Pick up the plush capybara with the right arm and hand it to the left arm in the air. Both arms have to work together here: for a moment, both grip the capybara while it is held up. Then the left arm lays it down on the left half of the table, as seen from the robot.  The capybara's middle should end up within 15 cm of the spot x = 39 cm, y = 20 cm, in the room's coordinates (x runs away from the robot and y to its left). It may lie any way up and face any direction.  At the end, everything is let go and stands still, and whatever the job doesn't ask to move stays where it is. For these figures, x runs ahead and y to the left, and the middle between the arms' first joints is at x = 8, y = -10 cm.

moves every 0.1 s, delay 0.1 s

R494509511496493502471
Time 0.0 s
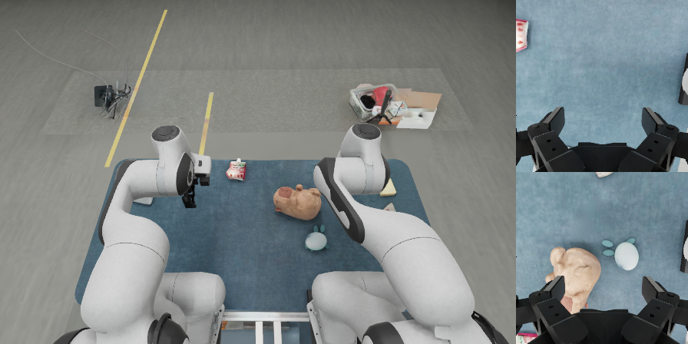C558 R570714361502600500499500400085e569627244 L444714359502600500505499400085e445629241

R489518523491487504471
R482530540486481506475
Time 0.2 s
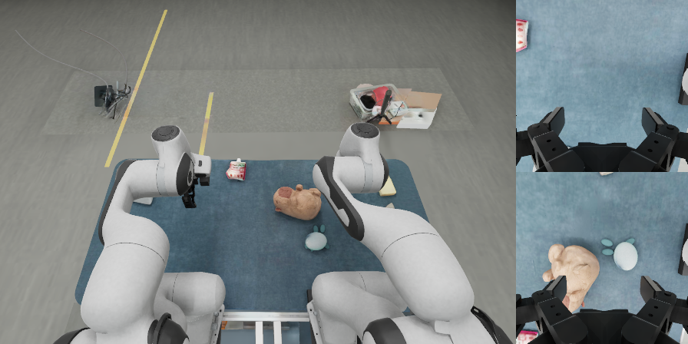C558 R567718364500600494510494401073e570624253 L444714359502600500505499400085e445629241

R480534548484476507483
R478534548483475508492
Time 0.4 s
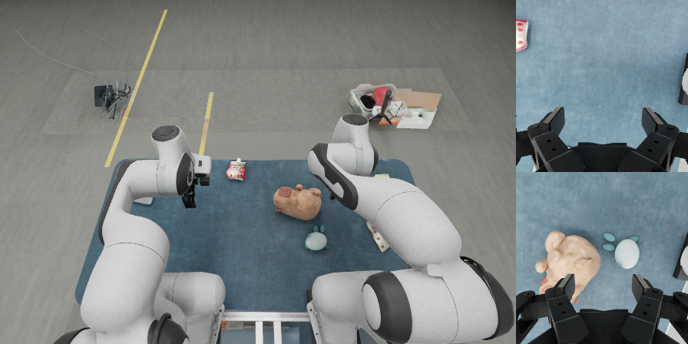C558 R563726373497598482528484406056e570620273 L444714359502600500505499400085e445629241

R479533546483476508500
R480533545483476508500
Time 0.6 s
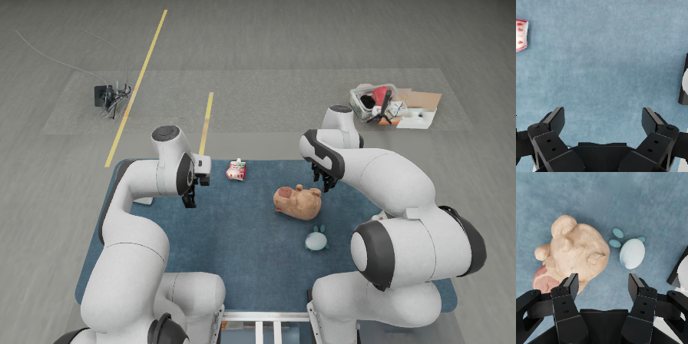C558 R559734383496595469547474415056e568622294 L444714359502600500505499400085e445629241

R479534545483475507500
R479536545483475507500
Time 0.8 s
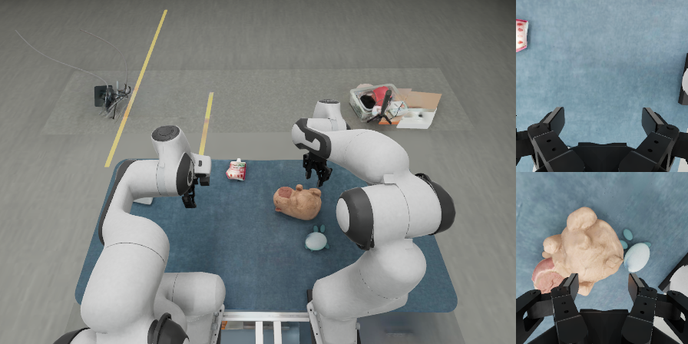C558 R554742391498590457563468430056e565628313 L444714359502600500505499400085e445629241

R480537544483475507500
R485534536485479506500
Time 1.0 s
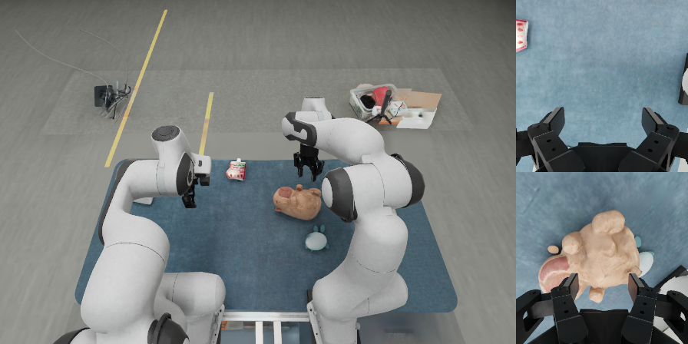C558 R550750400502584446577464448056e562639330 L444714359502600500505499400085e445629241

R487530531487482505500
R492520517491487504500
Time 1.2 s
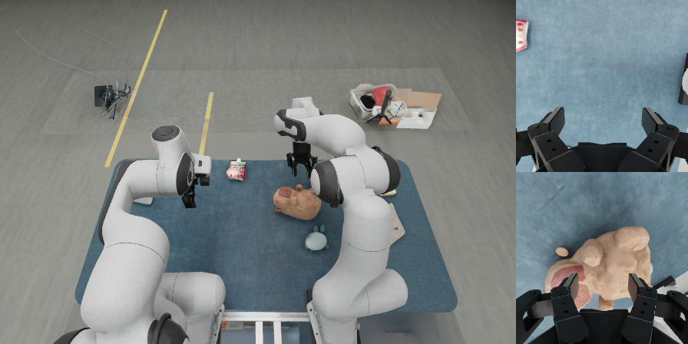C558 R547758406507579439585463462056e560650341 L444714359502600500505499400085e445629241

R496515507494491502500
R500506501498496501500
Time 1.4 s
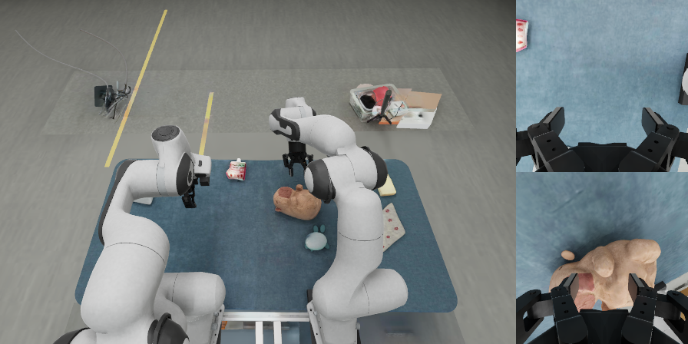C558 R546761407510576436588463470056e559656345 L444714359502600500505499400085e445629241

hold
R500498501
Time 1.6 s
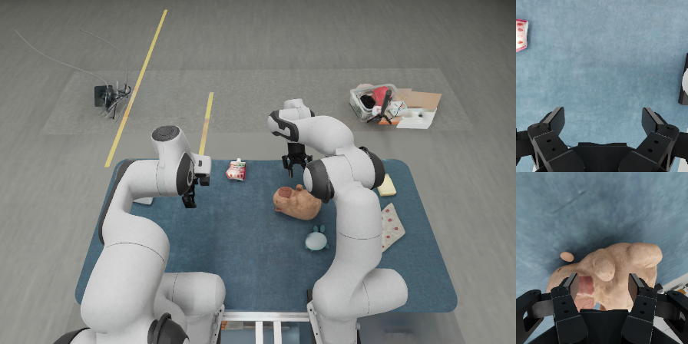C558 R546762408510576436588463471056e559657346 L444714359502600500505499400085e445629241

hold
hold
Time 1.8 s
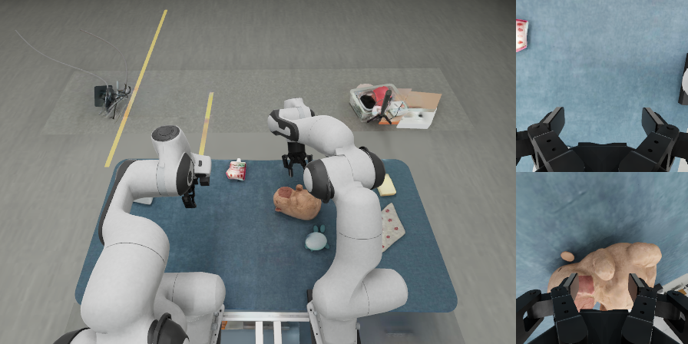C558 R546761408510576436588463471056e559657346 L444714359502600500505499400085e445629241

hold
R501507495
R502513490500500499500
R503519485
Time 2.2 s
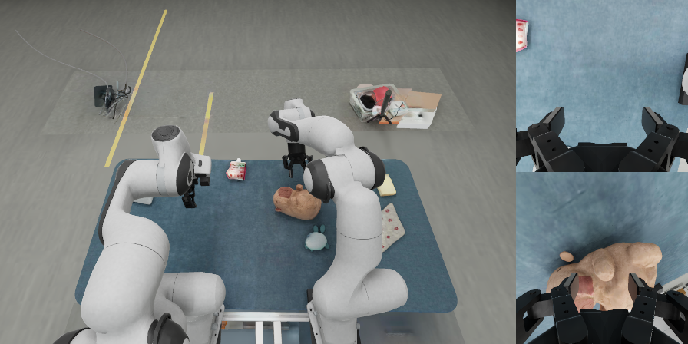C558 R546764406510575435588463471056e559657345 L444714359502600500505499400085e445629241

R504519484501499498500
R503514488
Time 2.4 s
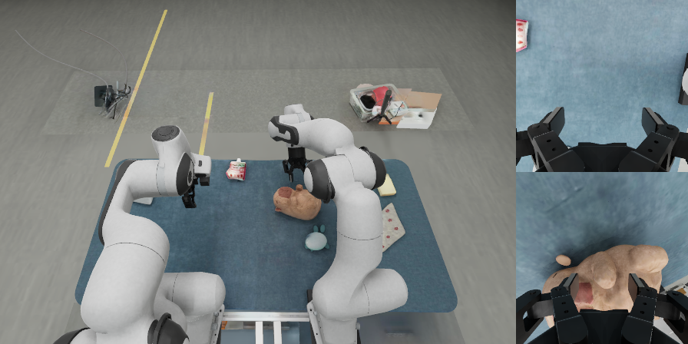C558 R547768402511575435588462471056e559656345 L444714359502600500505499400085e445629241

R501511491
R501505496501500500460
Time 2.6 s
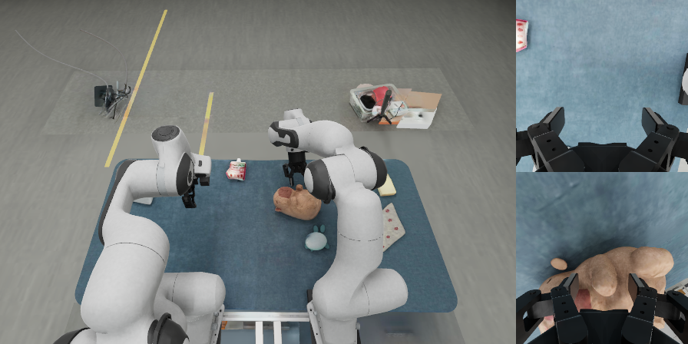C558 R547770400512576436588461471056e559655344 L444714359502600500505499400085e445629241

R501503498500500500460
R501500500500500500460
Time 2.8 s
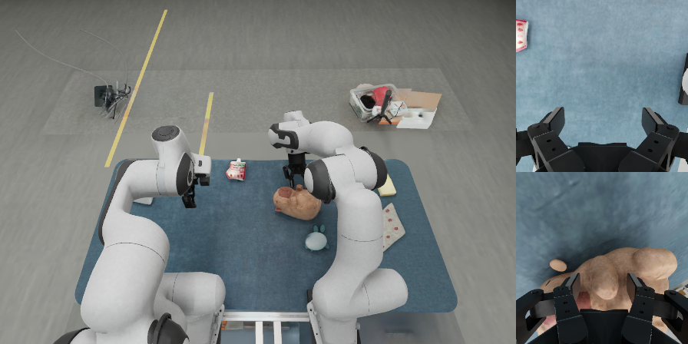C558 R548771400512576436588462471044e559655344 L444714359502600500505499400085e445629241

R500500500500500500460
R500501500500499500465
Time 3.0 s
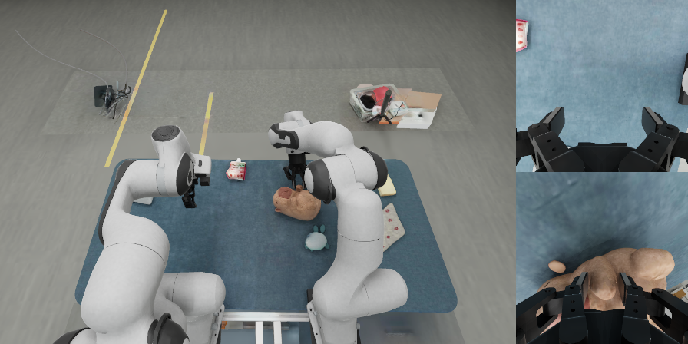C558 R548771400512576436588461471027e559655344 L444714359502600500505499400085e445629241

R500501500500499500473
R500501500500500499476
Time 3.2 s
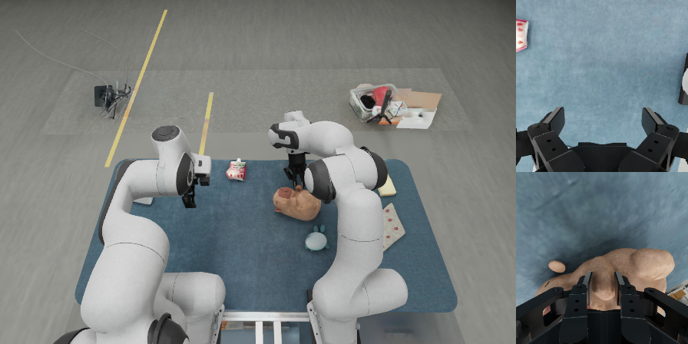C558 R548771400512576436588462471024e559655344 L444714359502600500505499400085e445629241

R500501501500500499476
R500501501500500500476
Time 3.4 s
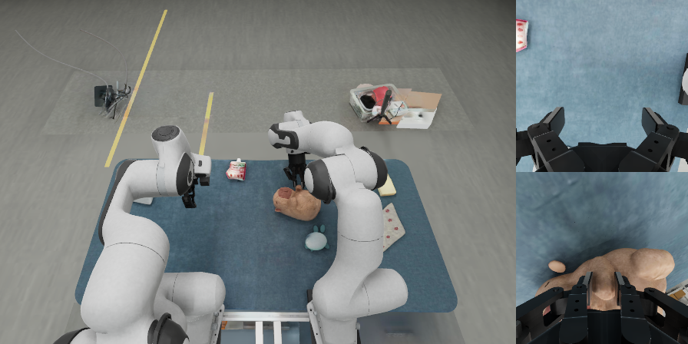C558 R548771399512576436587461471024e559655344 L444714359502600500505499400085e445629241

R496485499 L511501501499502496471
R492470498 L522501503498504492471
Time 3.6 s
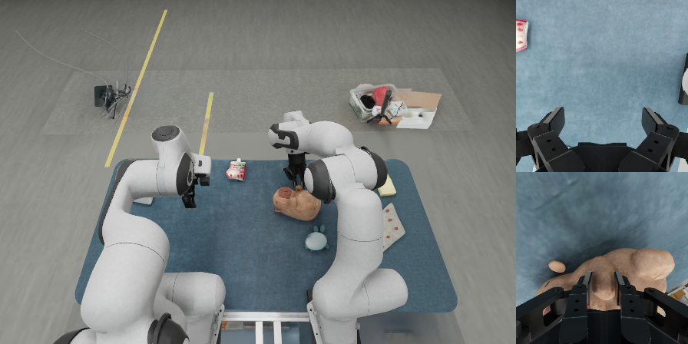C558 R547770400512576436587461471024e559654343 L445714359503600499504499400081e444629241

R475456490 L535502505497506486475
R461456484 L540502506496507484484
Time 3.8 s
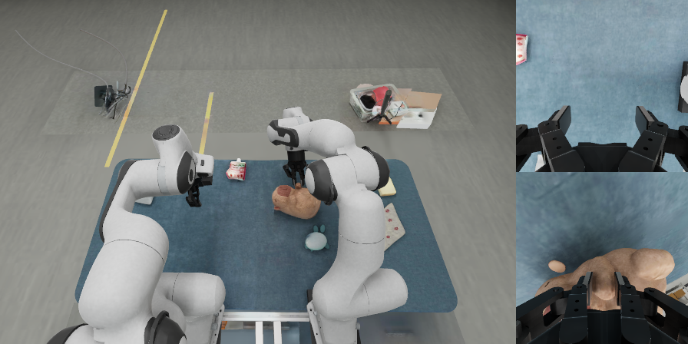C558 R543760399512576436588462471024e558650340 L452715360512599497499497400062e442628244

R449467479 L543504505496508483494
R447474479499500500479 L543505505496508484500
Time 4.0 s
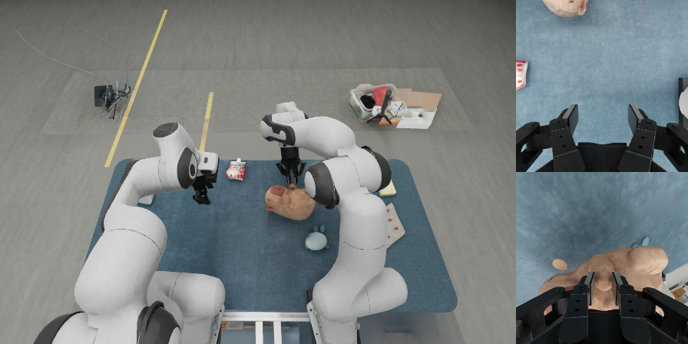C558 R532752394513576436588461471012e556646336 L462715361524597493493494400055e440626248

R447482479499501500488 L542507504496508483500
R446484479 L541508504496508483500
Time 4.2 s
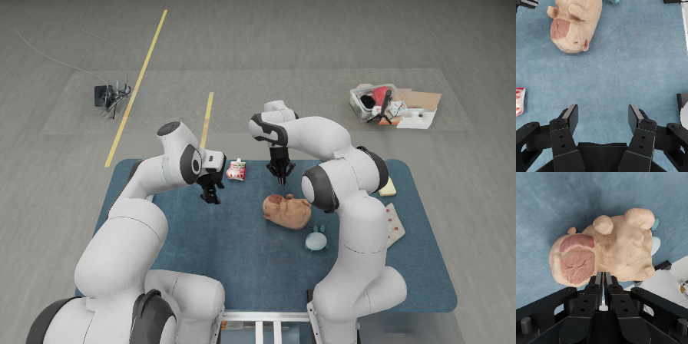C558 R521748389512575435588461471001e553644334 L471717361535593488486493401056e438624254

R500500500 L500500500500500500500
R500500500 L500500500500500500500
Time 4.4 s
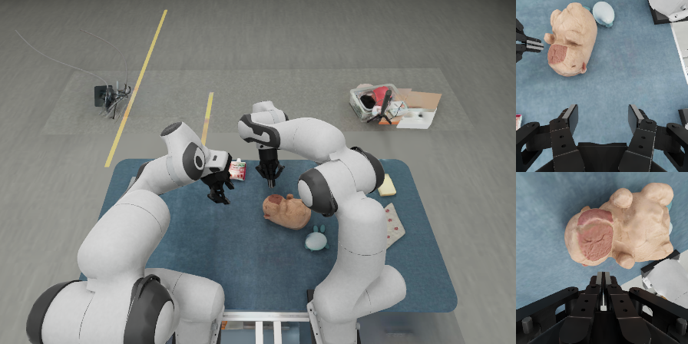C558 R514746387514576436587460472001e552644333 L474719362539591486484491402056e437624256

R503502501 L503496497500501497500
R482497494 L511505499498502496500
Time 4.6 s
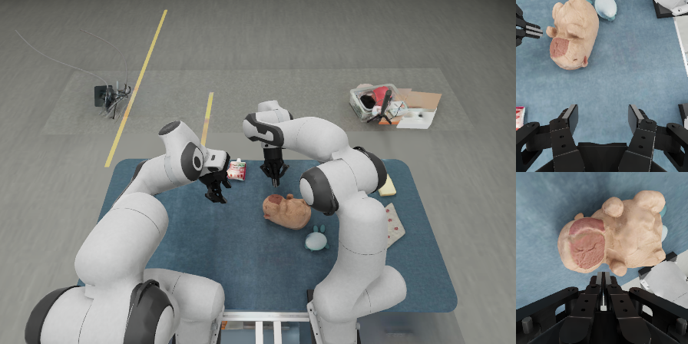C558 R516747388510575435588462470001e552644333 L475717360541590485483492402056e437624256

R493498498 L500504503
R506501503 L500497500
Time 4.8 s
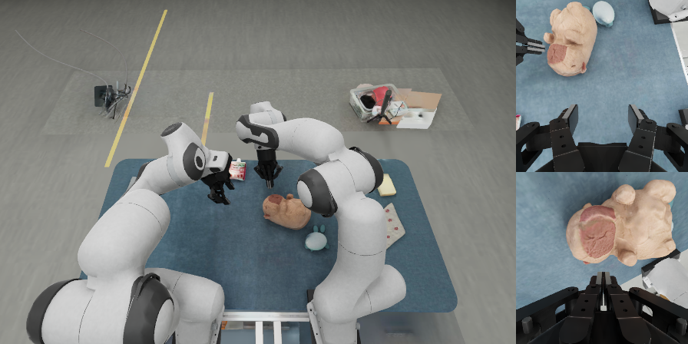C558 R514746387512575435587461471001e551644333 L475718361541590485482492402056e437623257

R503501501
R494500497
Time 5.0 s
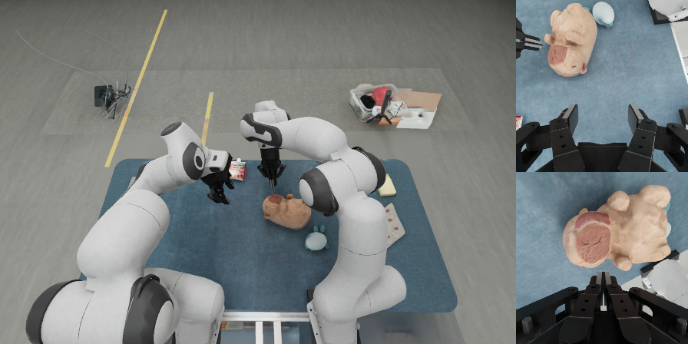C558 R516747388511575435587461470001e552644333 L475718361541590486482492402056e437623257

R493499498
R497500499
